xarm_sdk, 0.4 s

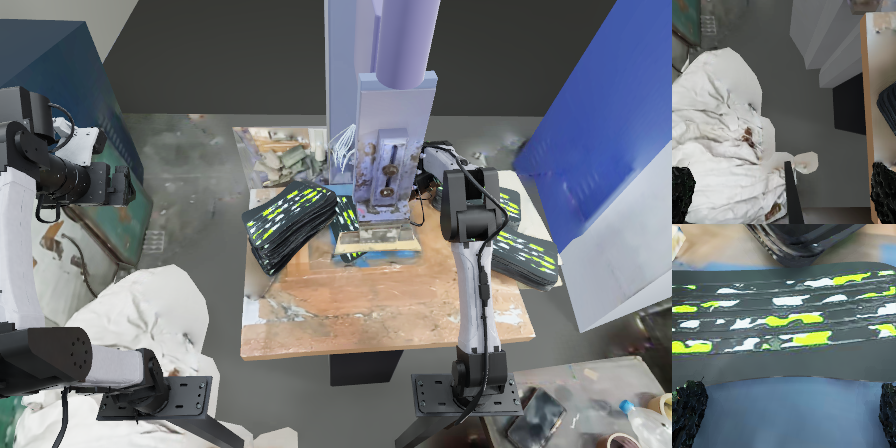R 445 -141 14, -15 79 -59, 98 20 2, 93. L 274 359 300, 46 0 -89, 3 -100 1, 94. Camera -176 -43 853, 57 -1 -82, -1 -100 0
right.set_servo_cartesian([445.4, -140.6, 14.2, 177.9, -53.7, 103.1])
right.set_gripper_position(841)
left.set_servo_cartesian([274.3, 358.7, 300.3, 179.3, -27.2, 1.8])
left.set_gripper_position(850)

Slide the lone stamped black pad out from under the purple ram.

right.set_servo_cartesian([455.6, -139.9, 27.7, 177.1, -53.6, 102.8])
right.set_gripper_position(799)
left.set_servo_cartesian([274.2, 358.6, 300.4, 179.3, -27.2, 1.8])
